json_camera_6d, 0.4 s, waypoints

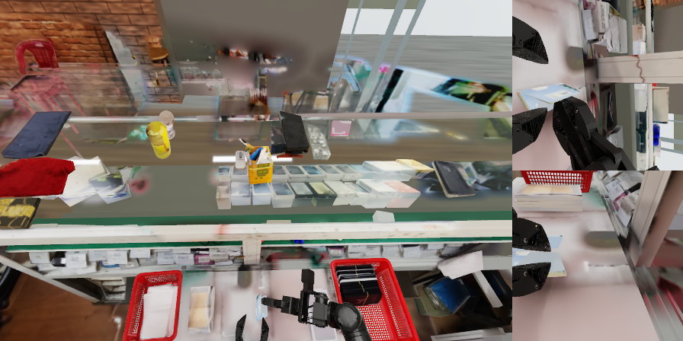R 32 522 992, -71 23 66, 68 47 57, 14. L -7 554 936, 14 -49 86, 99 13 -9, 59. Camera 1130, 0 -62 -78
{"right": {"position": [0.032, 0.522, 0.992], "rotation": [0.184, -0.852, 0.490, 0.675, 0.472, 0.567], "gripper": 0.014}, "left": {"position": [-0.007, 0.554, 0.936], "rotation": [0.064, -0.860, -0.507, 0.988, 0.128, -0.092], "gripper": 0.059}}

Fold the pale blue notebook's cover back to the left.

{"right": {"position": [0.028, 0.518, 0.990], "rotation": [0.203, -0.871, 0.446, 0.741, 0.435, 0.512], "gripper": 0.034}, "left": {"position": [-0.055, 0.521, 0.924], "rotation": [0.058, -0.859, -0.508, 0.988, 0.123, -0.095], "gripper": 0.059}}
